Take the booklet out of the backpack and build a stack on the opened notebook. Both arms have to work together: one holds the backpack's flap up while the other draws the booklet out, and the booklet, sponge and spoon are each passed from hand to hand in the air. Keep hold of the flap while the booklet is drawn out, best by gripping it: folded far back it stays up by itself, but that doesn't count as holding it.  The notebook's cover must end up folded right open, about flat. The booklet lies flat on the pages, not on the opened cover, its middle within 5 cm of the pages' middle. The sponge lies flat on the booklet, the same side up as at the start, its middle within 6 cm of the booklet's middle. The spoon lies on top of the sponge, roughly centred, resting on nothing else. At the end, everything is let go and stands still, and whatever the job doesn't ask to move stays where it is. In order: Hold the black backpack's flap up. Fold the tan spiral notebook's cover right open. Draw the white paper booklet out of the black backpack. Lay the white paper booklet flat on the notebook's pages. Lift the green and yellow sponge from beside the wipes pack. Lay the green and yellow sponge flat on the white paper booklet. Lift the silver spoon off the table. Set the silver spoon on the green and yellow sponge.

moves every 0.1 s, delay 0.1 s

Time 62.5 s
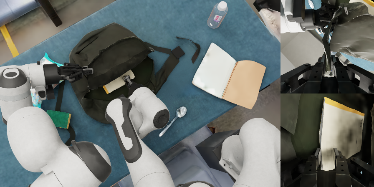C579 R487789319460572557458430558025e539681204 L456746318592534521461567563011e461663227

R501500497
R501500497
R501499497
R501499497499499500475
R501499497499499500475
R500499498499499501478
R499498500500499501487
R499499501499500501490
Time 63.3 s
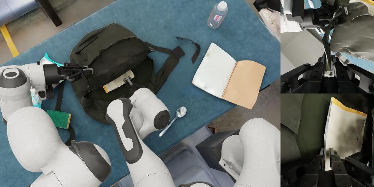C579 R488789318461572557458431558010e540681203 L456746318592534521461567563011e461663227

R499500501499500501490
R499500501500500501491
hold
hold
hold
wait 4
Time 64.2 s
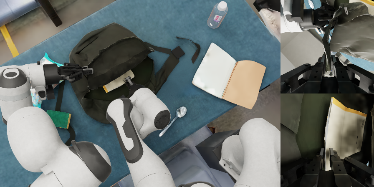C579 R488789318460572557458431559010e540680203 L456746318592534521461567563011e461663227

R499500501
R499494499
R500489498
R502479495e511487492
R505471492e516476494
R506471490
R507473489
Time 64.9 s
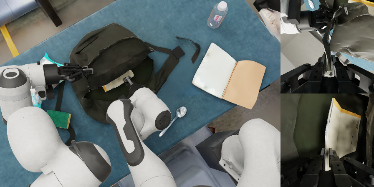C579 R487785318459571558458429557007e542679202 L456746318592534521461567563011e461663227

R507480492
R507486495
R506490498
R505492500
R504492500
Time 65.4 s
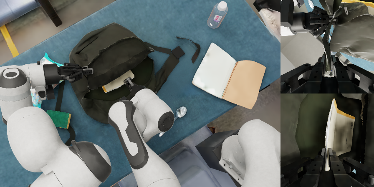C579 R488781315458571556459430558006e545674201 L456746318592534521461567563011e461663227

R504492500
R504493500
R503495500
R502497500
hold
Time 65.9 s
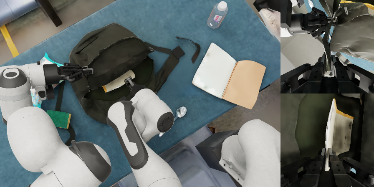C579 R489779315460572557458430558005e546672201 L456746318592534521461567563011e461663227

hold
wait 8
R504496496500499500495
R508491492
R517480480499498499495
R524471469498496499495
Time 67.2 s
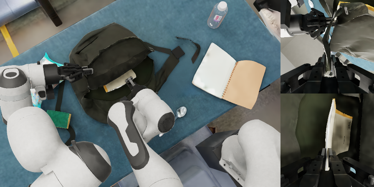C579 R490777315460572557458430558005e548670201 L456746318592534521461567563011e461663227

R530461460497495499495
R534457456495493498495
R537451459491489496496
R540447464488486493496
R534451475487485494496
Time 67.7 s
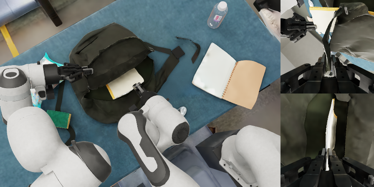C579 R499760305459571557453430554004e565656198 L456746318592534521461567563011e461663227

R532470481485486494496
R529499485484488493496
R521507488488490494496
R513505490492491495496
R507498492496492496496
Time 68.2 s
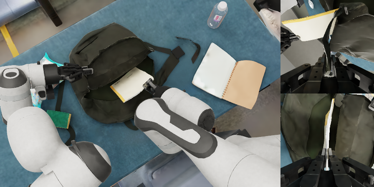C579 R508745302454577544445437555004e591632221 L456746318592534521461567563011e461663227

R515501493496490493496
R530486505496482492496
R546473517496475491496e582501599
R562462531497473492496e605513605
R576453541496470493496e628528611
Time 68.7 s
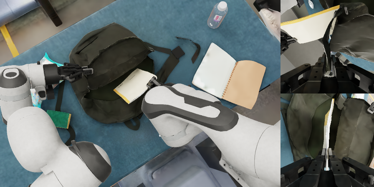C579 R512739303453578540440438550004e603628236 L456746318592534521461567563011e461663227

R590451550496472497496e643540604
R604456555494474499496e653553596
R613471560494480505496e653560576
R616484565495485510496e648568554
R611496569501493519496e633567521 L504500493506500504490
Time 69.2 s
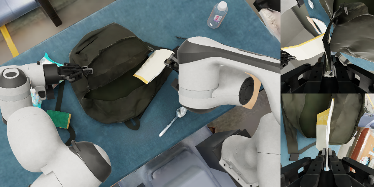C579 R529721321452576544435436540004e627631248 L456746318592534521461567563011e462662226

R600502570508502527496e611561488 L508499487511500507490
R578503560517508531496 L514498477520501512490
R553500545523512532496 L520495468527501516490
R534502533527514527496 L521494465531501520490
R527509529527515523496 L521493465533501521490
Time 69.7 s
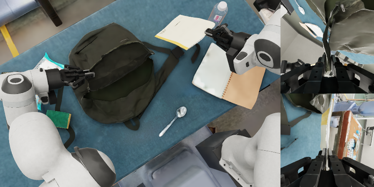C579 R563723348437552558463414536004e656645245 L457748314587540527455548575011e466655222

R522513523522513517496 L520494467533500523490
R521515520518512512496 L519496470533500524490
R515510515512509506496 L519501470531499525490
R511504512508506501496 L519504471530498526490
R508501509505505499496 L521514469529497527490
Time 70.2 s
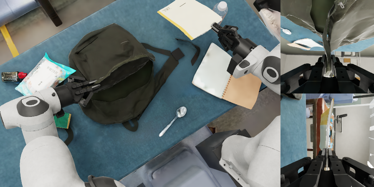C579 R568726354436523573488403520004e653643235 L463748304574550545449499586011e477640208

R508498508504504498496 L522523468528497527490
R508498507504504498496e501501501 L523533468527497526490
R508498507504504498496e503502500 L523539470526497525490
R508499506503503498496 L522539475525498525490
R505499505502502498496 L520537480525499526490
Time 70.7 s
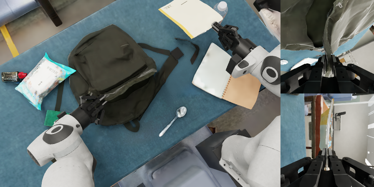C579 R569726355438521576488402518004e652642236 L469760292554552566454453575011e485634199

R503498503 L516527487525503528490
R501498502 L513520493525506530490
L510515497524508531490
L510513500524509531490
Re507505501 L509509503521509525490
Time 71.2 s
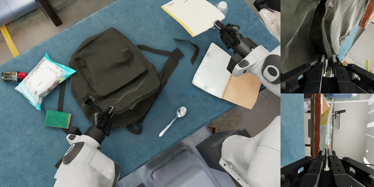C579 R571726356440521577487402516004e652642236 L474771283538548579480421558011e485634199

Re508506502 L508508506518508521490
R498500499 L505503510513506513490
R497499498 L503500513509504507490
R497499498 L502498514507503503490
R498499499 L501497515506503502490
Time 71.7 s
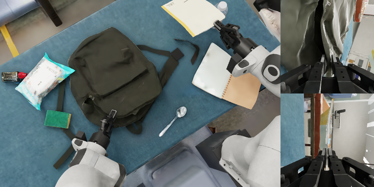C579 R571726356440521577487402516004e653643236 L476774280534545583500412548012e484634201

L501497515506502501490
L501497515505502501490
L500498514504502500490
L499500512503501500490
L499500510
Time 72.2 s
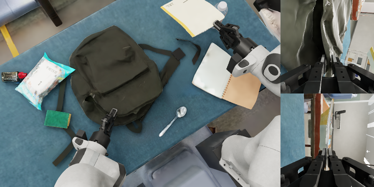C579 R570726356439521577487402517004e654644236 L477773282535542584502410544012e484635202

L499501507
L499500504
hold
hold
L499498499
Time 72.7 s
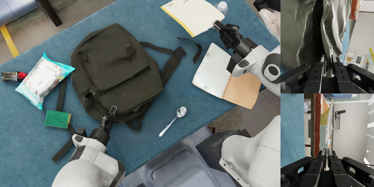C579 R570726356439521577487402517004e654644236 L477773284535541584503410543012e483636204

L499499499
L499499499
L499499498
L499499498
L500499498
L500499498
L500499498
L500499498499500500540
L500499498499500501540
L501503499495501506540
L503508499490503511535
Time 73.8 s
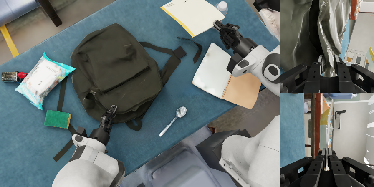C579 R570726356439521577487402517004e654644236 L476773284535541584503410543025e483636204

L504511495486504515527
L505511493485505518519
L500498483489505513511
L496485474494505507500
L501461476500506497500
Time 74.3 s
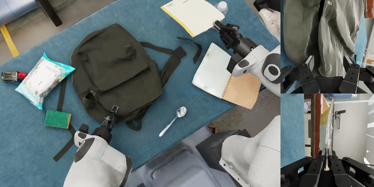C579 R570726356439521577487402517004e654644236 L477777281530559575520419555057e488633200

L509441478503508488500
L521433503505509483500
L531432525507509480500
L539444548506509480500
L542457564504510481500
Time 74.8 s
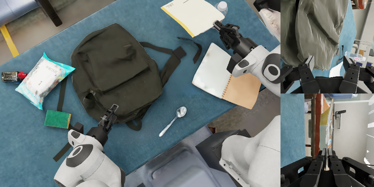C579 R570726356439521577487402517004e654644236 L480758283543550575515414549057e494629186

L543468577503511482500
L542474584502512482500
L540480588502511481500
L537484591502511481500
L536486592502510481500
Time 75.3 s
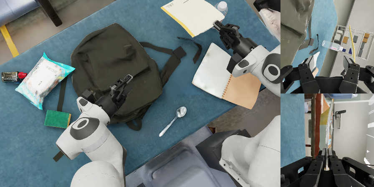C579 R570726356439521577487402517004e654644236 L495740308560534573503408540057e494631193

L535486593502510481500
L540490591503510480500
L544494588503510480500
L554504580503510480500
L562513573503511480500
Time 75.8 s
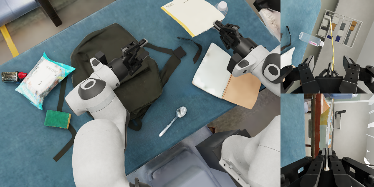C579 R570726356439521577487402517004e654644236 L511730338573515567488407534057e490639213

L562517564502509483500
L559518557501507487500
L548515549500504491500
L540511542499503494500
L527510533498501497500
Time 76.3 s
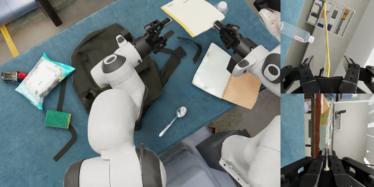C579 R570726356439521577487402517004e654644236 L533732358580500560477408532057e490652230

L518510526
L508511518
L503511513497500499500
L500512509497500499500
L499512507497500499500
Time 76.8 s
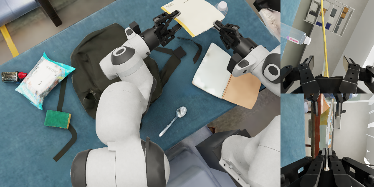C579 R570726356439521577487402517004e654644236 L540732364580499560476408531057e492656235

L499512506497500499500
L499511506497500499500
L500510505
L500507504
L501504502
